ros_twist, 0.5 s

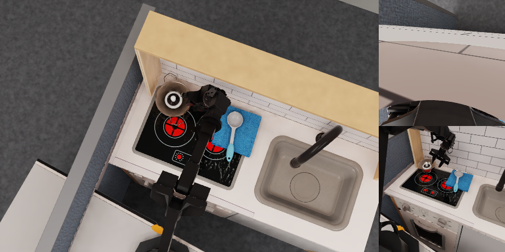R 401 119 54, -6 39 -92, 18 -90 -40, 28. Camera 116 -15 1270, 18 9 -98, 47 -88 0

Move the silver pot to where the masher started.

twist: {linear: {x: 0.000, y: 0.000, z: 0.000}, angular: {x: 0.00, y: 0.00, z: 0.00}}
gripper: {position: 0.028}
